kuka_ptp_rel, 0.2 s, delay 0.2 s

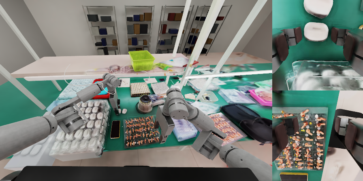R joints 143 -93 33 103 53 -126 -18, 368 -175 86, 0 0 -100, -99 -14 0, 101. L joints -142 -98 140 -53 -34 91 41, 640 198 19, 5 -5 -100, -100 -8 -4, 80. Torso joints 330. Base. Camera 60 -1 818, 76 1 -65, 1 -100 0

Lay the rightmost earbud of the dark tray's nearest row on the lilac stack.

L: PTP_REL {A1 0.02, A2 0.00, A3 0.00, A4 -0.06, A5 0.00, A6 0.00, A7 0.00}
L: GRIP(87.0)
